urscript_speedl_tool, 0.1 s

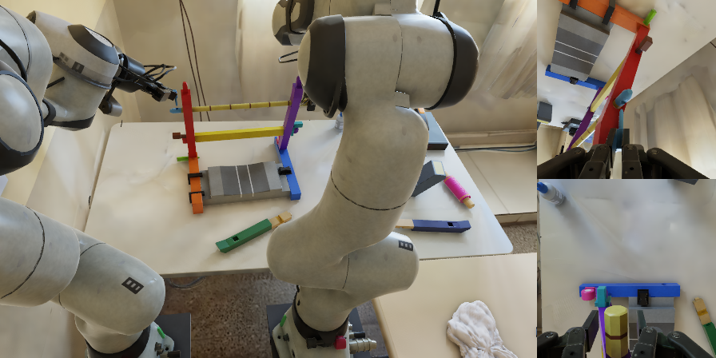R 162 656 899, -1 100 1, 19 1 -98, 43. L -211 593 815, 54 69 48, -66 -1 75, 10. Camera 922, 5 74 67, 100 -7 0

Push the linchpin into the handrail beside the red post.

speedl(in_tool([0.000, 0.000, 0.000, 0.00, 0.00, 0.00]), a=5) # right
rq_move(248) # right
speedl(in_tool([0.000, 0.004, -0.001, 0.00, 0.00, 0.00]), a=5) # left
rq_move(254) # left
